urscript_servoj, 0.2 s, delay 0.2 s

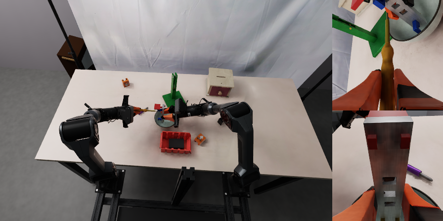R joints 25 127 -64 -79 -60 34, 328 55 98, 3 94 -35, 100 -3 0, 28. L joints 13 95 -36 96 -54 13, 327 194 134, 48 -70 -53, -72 4 -70, 15. Camera -193 48 943, 54 0 -84, 2 -100 2
servoj([0.4301, 2.2127, -1.1230, -1.3851, -1.0554, 0.5924]) # right
rq_move(184) # right
servoj([0.2186, 1.6631, -0.6211, 1.6671, -0.9432, 0.2193]) # left
rq_move(216) # left

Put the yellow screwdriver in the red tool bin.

rq_move(255) # right
servoj([0.1542, 1.6365, -0.6080, 1.6304, -0.8988, 0.2199]) # left
rq_move(255) # left
